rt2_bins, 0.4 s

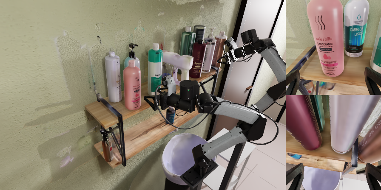R 274 -231 870, 81 15 -57, 19 -98 2, 93. L 239 362 854, 97 23 -11, 22 -97 -7, 98. Camera -312 861 1325, 66 -52 -54, -62 -79 1

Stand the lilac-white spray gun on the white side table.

0 124 196 150 131 116 143 17 148 141 136 130 112 129 0
